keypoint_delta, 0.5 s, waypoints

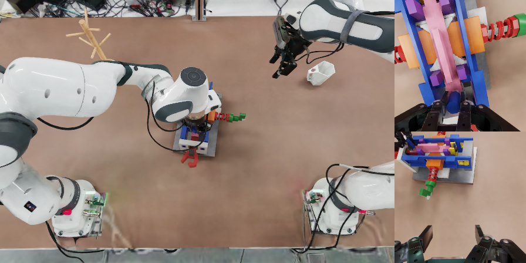R 292 767 536, -33 94 -14, -2 14 99, 70. L -12 888 329, 0 100 -6, 93 -2 -36, 21. Camera 1039, 0 94 34, 100 0 0

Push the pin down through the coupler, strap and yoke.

R500500500500499496500501504 L504507496474500515513498500
